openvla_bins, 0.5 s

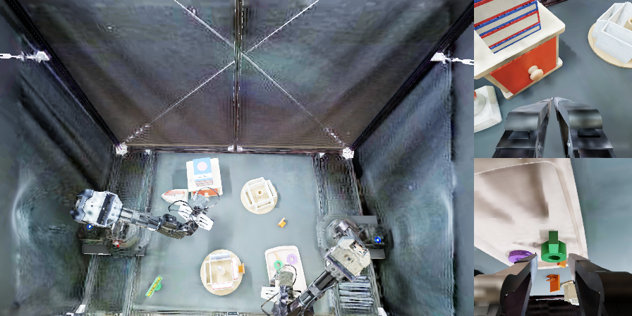R 172 498 1100, 7 -23 97, -99 -15 4, 30. L -142 222 1185, 28 -23 93, 89 43 -16, 0. Camera 1256, 2 -44 -90

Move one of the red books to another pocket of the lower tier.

128 128 128 128 128 128 124 132 156 95 123 137 159 159
